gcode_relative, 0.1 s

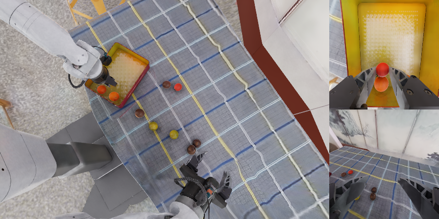R 465 -296 246, 80 24 -56, 28 -96 0, 79. L 298 197 29, 8 4 -100, 45 -89 0, 26. Camera 360 -189 878, 10 17 -98, 86 -51 0

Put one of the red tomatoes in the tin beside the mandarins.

T2 G91 G1 X-0.2 Y0.2 Z-2.3 A0.0 B0.0 C0.0 S23.7
